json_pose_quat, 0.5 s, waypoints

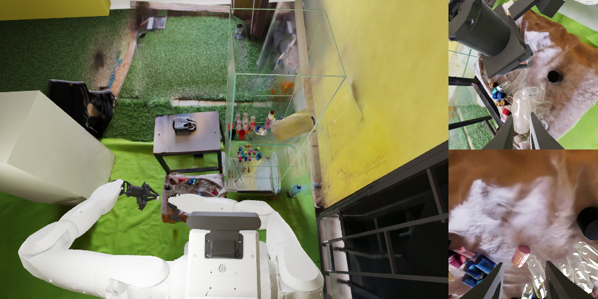R 373 244 49, 17 -7 -98, 31 95 -1, 38. L 383 382 167, -3 -75 -66, -55 56 -62, 15. Camera 56 -8 1524, 41 2 -91, 2 -100 -1
{"right": {"position": [0.373, 0.244, 0.049], "rotation": [0.088, 0.154, 0.984, -0.021], "gripper": 0.038}, "left": {"position": [0.383, 0.382, 0.167], "rotation": [0.130, 0.258, -0.874, 0.391], "gripper": 0.015}}

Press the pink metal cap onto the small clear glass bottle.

{"right": {"position": [0.385, 0.239, 0.052], "rotation": [0.065, -0.028, 0.997, -0.015], "gripper": 0.040}, "left": {"rotation": [0.131, 0.258, -0.874, 0.390], "gripper": 0.000}}
